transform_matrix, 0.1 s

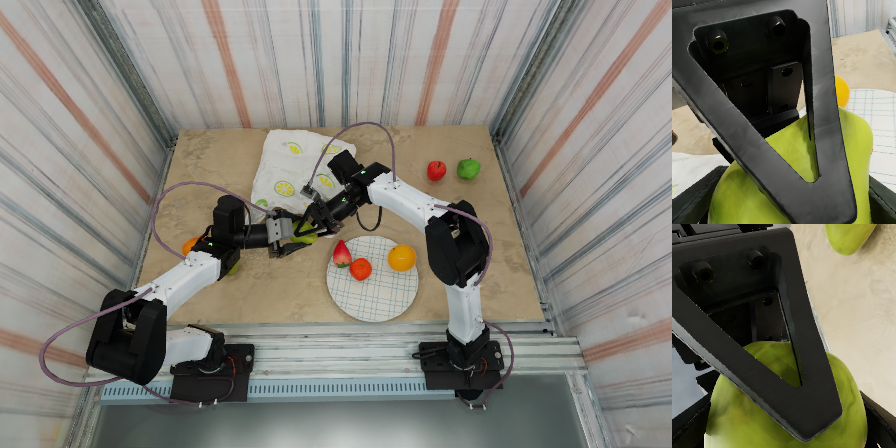R 256 73 188, -43 81 -40, 36 -25 -90, 64. L 259 73 189, 22 -94 -26, -95 -15 -26, 56. Camera -169 -7 965, 50 0 -87, -1 -100 -1
right matrix: 0.826 0.362 -0.433 0.256 0.532 -0.245 0.810 0.073 0.187 -0.899 -0.395 0.188; gripper: 0.064
left matrix: -0.207 -0.954 0.219 0.259 -0.301 -0.151 -0.942 0.073 0.931 -0.261 -0.256 0.189; gripper: 0.056

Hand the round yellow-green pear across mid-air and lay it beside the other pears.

right gripper: 0.095
left gripper: 0.047
